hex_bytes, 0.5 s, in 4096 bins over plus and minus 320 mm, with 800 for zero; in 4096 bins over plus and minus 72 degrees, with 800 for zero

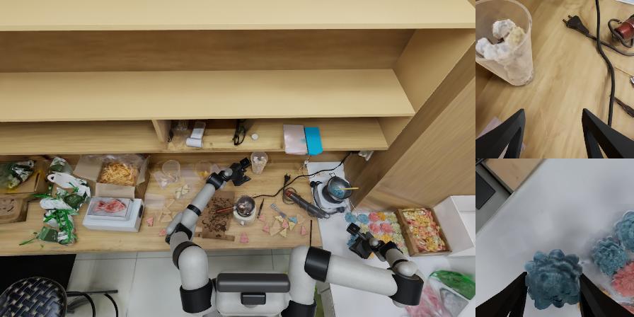R 543 1244 352, -24 94 24, 71 0 71, 44. L 61 1217 702, 70 64 32, 41 1 -91, 50. Camera 1346, 1 83 55, 100 -1 0

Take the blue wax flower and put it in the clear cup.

CF26B48D2975A8058594080080080080080080073D
